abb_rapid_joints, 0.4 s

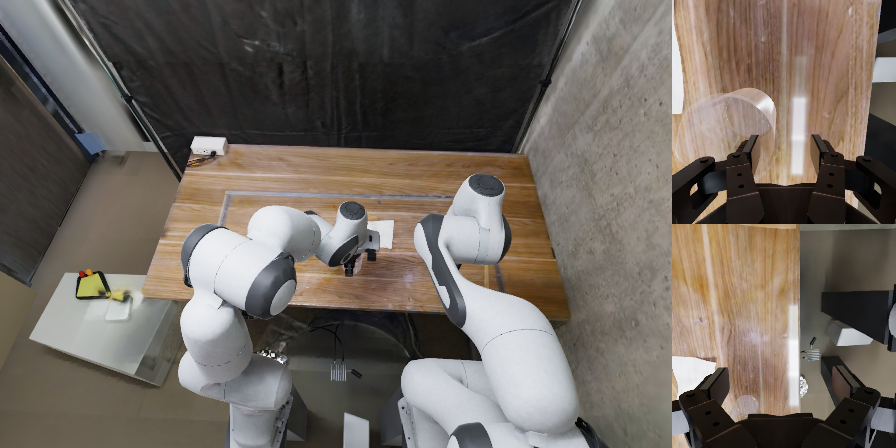R joints -1 -42 -1 -153 0 112 45, 332 -257 324, 3 1 -100, -100 3 -3, 85. L joints -11 10 -20 -141 8 150 8, 407 1 92, -1 1 -100, -100 1 1, 44. Camera -157 7 1246, 53 3 -85, 5 -100 -1
T_ROB_R: MoveAbsJ [-1.0,-42.1,-0.6,-153.0,0.5,112.4,45.1], vmax, fine, tool0;
T_ROB_R: g_MoveTo 84.9;
T_ROB_L: MoveAbsJ [-10.6,9.9,-20.4,-141.5,7.6,150.1,8.4], vmax, fine, tool0;
T_ROB_L: g_MoveTo 43.8;

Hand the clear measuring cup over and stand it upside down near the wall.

T_ROB_L: MoveAbsJ [-11.4,14.1,-19.2,-139.4,9.9,152.5,6.3], vmax, fine, tool0;
T_ROB_L: g_MoveTo 3.8;
